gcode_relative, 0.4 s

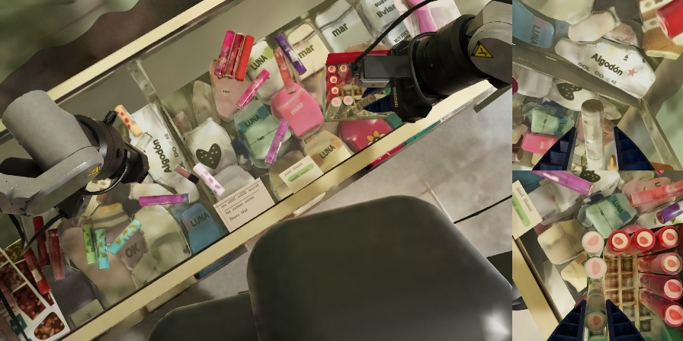R 341 -210 80, 8 43 -90, 98 -18 0, 16. L 352 207 19, 12 -13 -98, 72 70 0, 31. Camera 106 40 950, 18 -4 -98, -23 -97 0

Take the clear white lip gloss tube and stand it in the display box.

T1 G91 G1 X-0.4 Y1.5 Z-1.8 A-1.3 B0.1 C0.1 S0.0
T2 G91 G1 X0.1 Y0.1 Z-2.8 A0.0 B0.0 C0.0 S32.2
